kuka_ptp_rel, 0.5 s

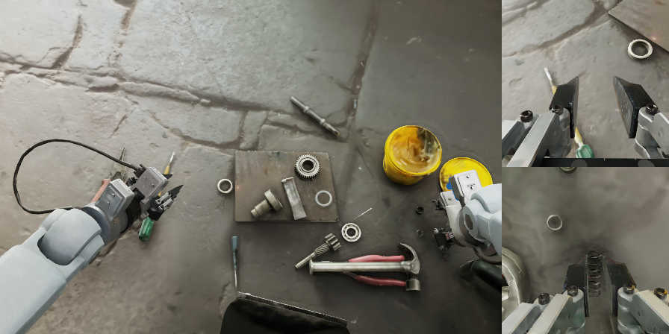R joints 9 62 -114 54 109 -25 -4, 495 -314 16, 9 0 -100, 47 -88 4, 14. L joints 70 -53 -7 -82 -19 14 10, 471 244 79, 67 -30 -68, -49 -87 -10, 30. Camera 109 -4 1187, 36 9 -93, 24 -97 0

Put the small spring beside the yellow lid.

R: PTP_REL {A1 4.79, A2 0.24, A3 -1.53, A4 1.64, A5 -4.10, A6 0.87, A7 3.02}
R: GRIP(0.0)
L: PTP_REL {A1 -7.53, A2 -2.86, A3 6.87, A4 -1.68, A5 4.36, A6 9.91, A7 2.33}
L: GRIP(30.5)
